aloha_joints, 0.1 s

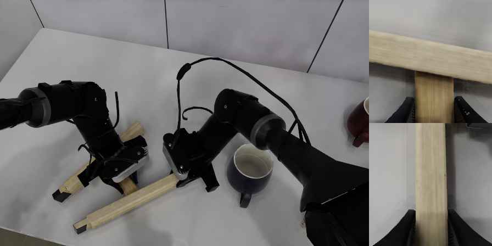R joints 37 127 -97 31 68 -109, 280 47 20, -33 41 -85, 74 67 3, 21. L joints -17 99 -58 -22 62 119, 238 150 26, -24 -30 -92, -80 59 1, 28. Camera 30 -29 625, 54 14 -83, 25 -97 0
[-0.291, 1.720, -1.018, -0.390, 1.090, 2.076, 0.28, 0.650, 2.213, -1.693, 0.548, 1.187, -1.903, 0.22]

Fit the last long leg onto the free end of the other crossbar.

[-0.291, 1.720, -1.018, -0.390, 1.091, 2.076, 0.00, 0.650, 2.219, -1.690, 0.544, 1.190, -1.898, 0.00]
